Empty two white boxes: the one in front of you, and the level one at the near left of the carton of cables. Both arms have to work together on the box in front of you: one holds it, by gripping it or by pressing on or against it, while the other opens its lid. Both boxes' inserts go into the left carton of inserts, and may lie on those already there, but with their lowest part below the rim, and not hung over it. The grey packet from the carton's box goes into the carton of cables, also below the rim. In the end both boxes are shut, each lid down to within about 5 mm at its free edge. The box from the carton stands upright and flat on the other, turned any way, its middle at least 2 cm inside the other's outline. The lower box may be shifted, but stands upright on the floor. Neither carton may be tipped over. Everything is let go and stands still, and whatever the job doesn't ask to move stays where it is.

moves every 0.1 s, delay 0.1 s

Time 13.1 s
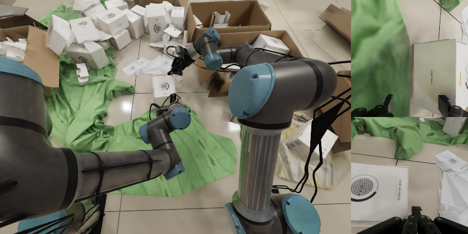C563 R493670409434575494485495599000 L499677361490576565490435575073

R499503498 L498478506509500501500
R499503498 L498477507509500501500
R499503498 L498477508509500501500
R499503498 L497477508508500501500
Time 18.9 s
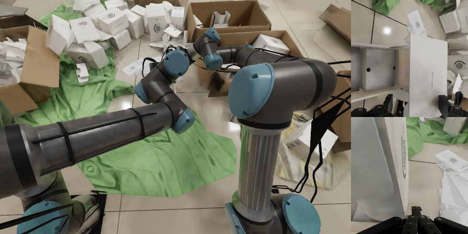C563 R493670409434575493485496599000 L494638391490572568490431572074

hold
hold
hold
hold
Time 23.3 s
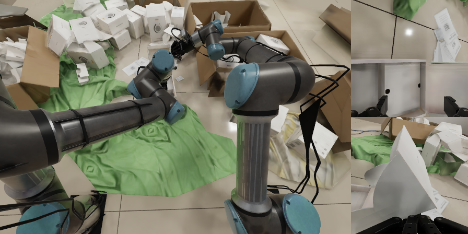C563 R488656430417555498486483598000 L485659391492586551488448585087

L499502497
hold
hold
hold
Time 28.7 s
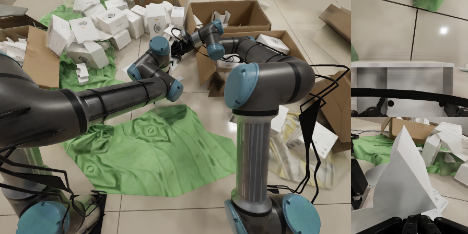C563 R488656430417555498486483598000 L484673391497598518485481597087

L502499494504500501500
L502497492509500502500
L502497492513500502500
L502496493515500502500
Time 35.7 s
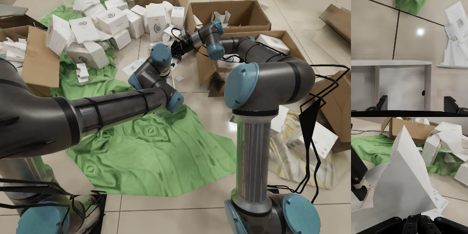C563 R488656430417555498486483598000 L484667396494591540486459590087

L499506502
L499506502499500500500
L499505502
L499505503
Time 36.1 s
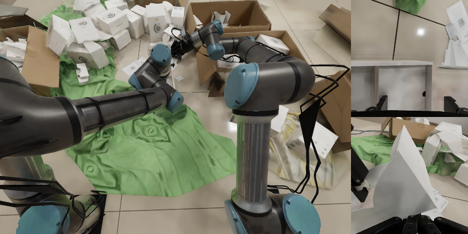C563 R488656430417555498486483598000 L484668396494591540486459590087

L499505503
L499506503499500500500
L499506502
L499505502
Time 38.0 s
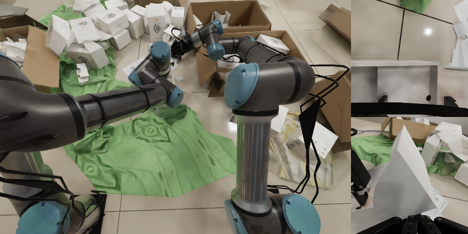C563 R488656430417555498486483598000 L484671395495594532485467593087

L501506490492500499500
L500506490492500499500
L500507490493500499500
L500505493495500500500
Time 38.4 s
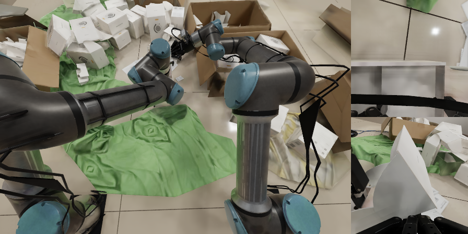C563 R488656430417555498486483598000 L484672393496597526485474595087

L500506493494500500500
L501505494494500499500
L500506495493500499500
L500505495494500499500
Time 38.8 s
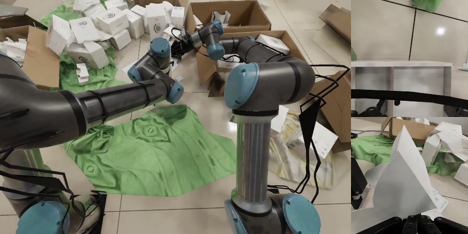C563 R488656430417555498486483598000 L484673391497598521485479597087

L500504495496500500500
L500503496
L501500494504500501500
L501497492509500502500
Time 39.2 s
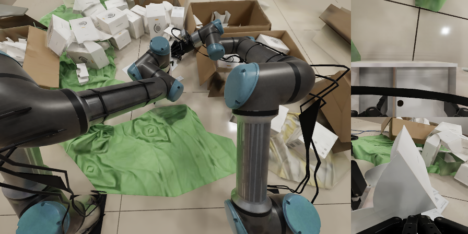C563 R488656430417555498486483598000 L484674390497598517485482597087

L501497492513500502500
L501496494515500502500
L500498496513500502500
L500499498511500501500
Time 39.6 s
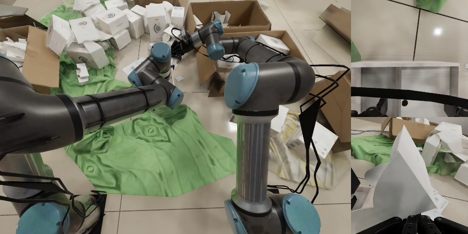C563 R488656430417555498486483598000 L485674388495596526485474595087

L500500500509500501500
L500501501509500501500
L500501501506500501500
L500501501504500501500
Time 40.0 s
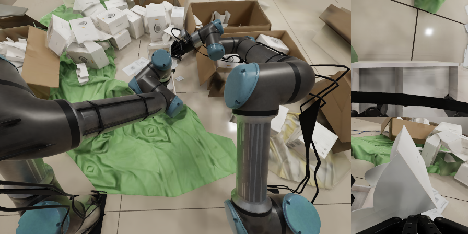C563 R488656430417555498486483598000 L485674388495594534486466593087

L499500500
hold
hold
hold
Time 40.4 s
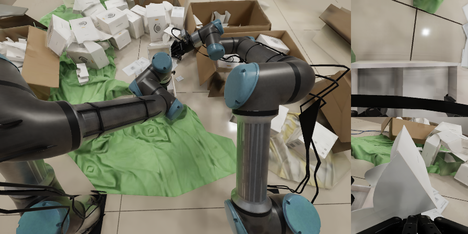C563 R488656430417555498486483598000 L485674388494593536486463592087

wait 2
L500499501501500500482
L500499502500500500482
L500500502500500500482
L500500501
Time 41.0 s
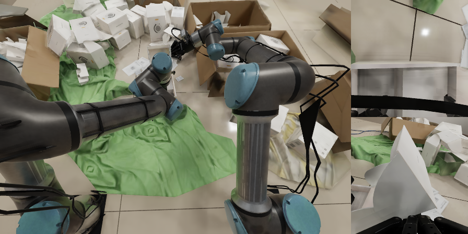C563 R488656430417555498486483598000 L485674388494593537486463592087

hold
hold
hold
hold
L500498500500500500518
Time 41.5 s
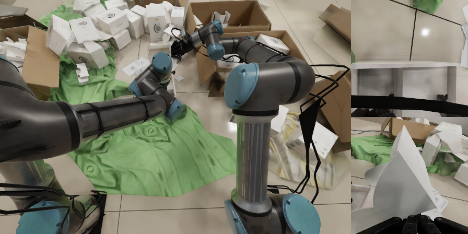C563 R488656430417555498486483598000 L485674388494593537486463592069

L501497499500500500518
L501485494500500500518
L502473490500500500517
L502461497508500501500
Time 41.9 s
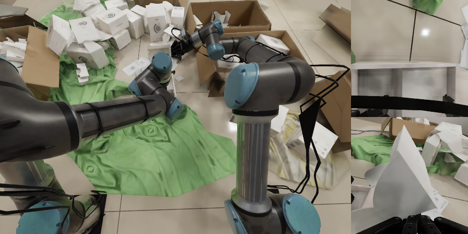C563 R488656430417555498486483598000 L484673388494593537486463592084

L500455506516500502500
L499464508516500502500
L499474507513500502500
L499485504508500501500
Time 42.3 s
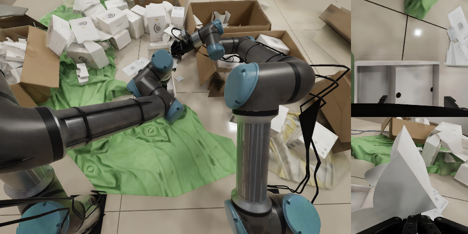C563 R488656430417555498486483598000 L485663389493589545487455588087

L500492502504500500500
L500496500
hold
hold
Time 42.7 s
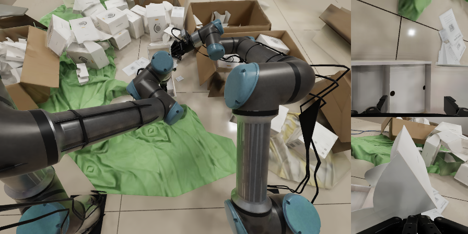C563 R488656430417555498486483598000 L485661389492587549487450586087

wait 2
L500504503499500500500
L499507507497500500500
L498510510496500500500
L498512512495500500500
L498512512495500500500
L498511511495500499500
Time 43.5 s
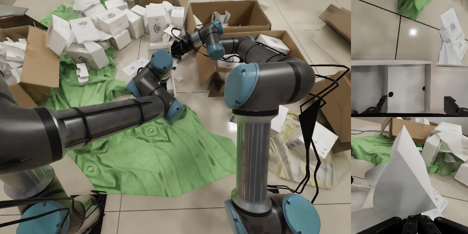C563 R488656430417555498486483598000 L484662391493588547487452587087

L499509509496500500500
L499509508496500500500
L499509507497500500500
L499509507497500500500
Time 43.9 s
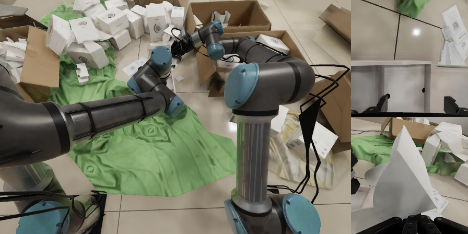C563 R488656430417555498486483598000 L484664393493590544486455588087

L499509506497500500500
L499508506
L499508505497500500500
L499507505
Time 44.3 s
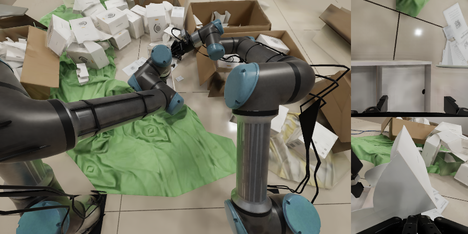C563 R488656430417555498486483598000 L484666395493590542486457589087

L499507505
L499506504498500499500
L499505504
L499505503
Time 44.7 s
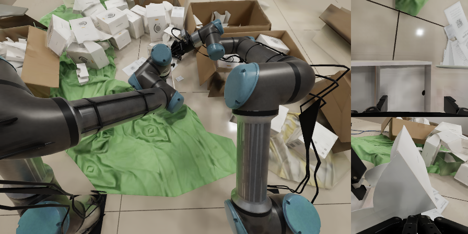C563 R488656430417555498486483598000 L484667396493591541486459590087

L499505503
L499505502
L499506502
L500506502499500500500
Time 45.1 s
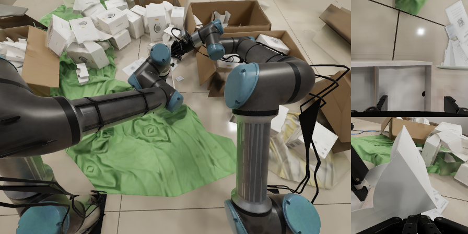C563 R488656430417555498486483598000 L484668396494591540486459590087

L500506502
L500506502
L500505502
L499506502
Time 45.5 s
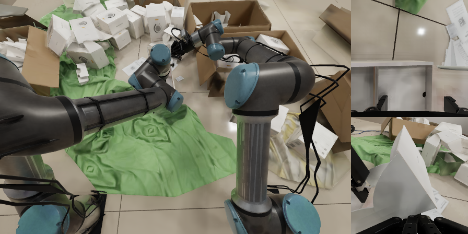C563 R488656430417555498486483598000 L484669396494592540486460591087

L499506502499500500500
L499505502
L500504502
L500503502
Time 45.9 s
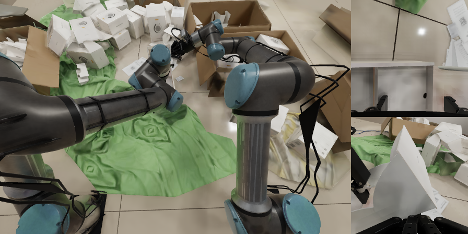C563 R488656430417555498486483598000 L483670397494592539486460591087

L500502501
L500502501
L500502501
L500502501
L499502501
L499502501
L499502500
L499502500
L499502500
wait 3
L500502499498500500500
L500502498
L500503497496500500500
L500503496496500500500
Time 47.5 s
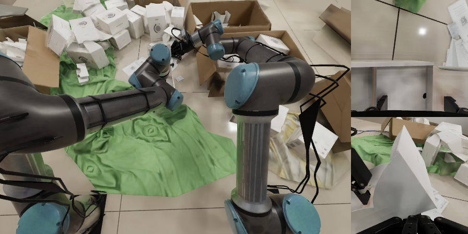C563 R488656430417555498486483598000 L483670397494592538486461591087

L500503496496500500500
L500503496496500500500
L501503496496500500500
L501503496496500500500
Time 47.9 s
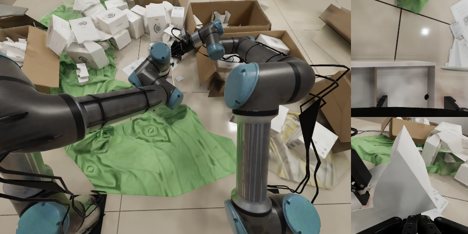C563 R488656430417555498486483598000 L484670396495593536486464592087

L501503495496500500500
L501504495496500500500
L501504495496500500500
L500503496497500500500
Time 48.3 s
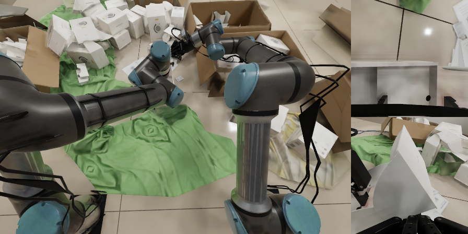C563 R488656430417555498486483598000 L484671395495594533486467593087

L500503496
L500503497
L500502498
L500502498
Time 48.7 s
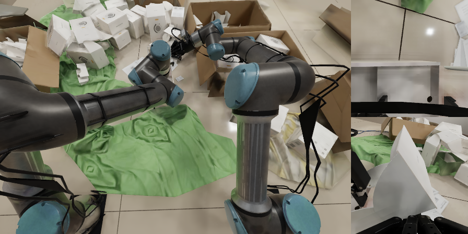C563 R488656430417555498486483598000 L484671395495595531486468594087

L500502499
L500502499
L500502499
L500502499
L500503497498500500500
L500503496497500499500
L500504495495500499500
L500503496496500499500
L500503496496500500500
L500503496497500500500
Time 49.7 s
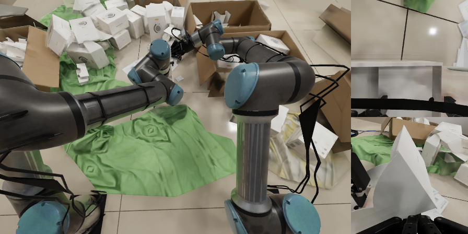C563 R488656430417555498486483598000 L484671394496596529486471595087

L501503496497500500500
L501503495497500500500
L501503496
L501504495497500500500
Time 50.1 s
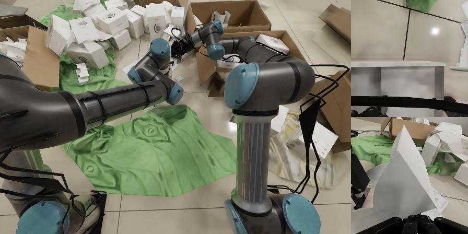C563 R488656430417555498486483598000 L484672393496596526486473595087

L500504496
L500504495497500500500
L500504495497500500500
L500504495497500500500
